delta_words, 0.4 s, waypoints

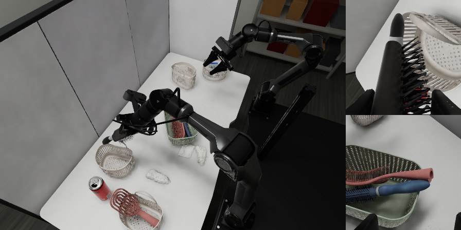R 164 602 736, -78 55 -31, -43 -11 90, 50. L -165 623 414, -63 78 0, 75 61 24, 38. Camera 897, 0 79 61, 100 0 0

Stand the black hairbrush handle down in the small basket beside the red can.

R right 1 down 3 away 2 tipright 1 close 1 L left 3 down 4 near 15 tipnear 7 cw 4 tipleft 1 close 38
